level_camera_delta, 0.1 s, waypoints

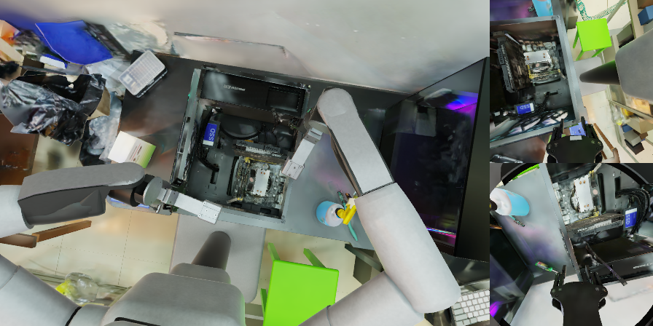R 163 792 141, 0 100 5, -88 -2 47, 49. L -179 795 -45, 11 99 -12, -36 -8 -93, 45. Camera 1028, 0 100 6, 100 0 0

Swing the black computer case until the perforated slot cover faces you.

R508505516501493500499 L497502480498492497499
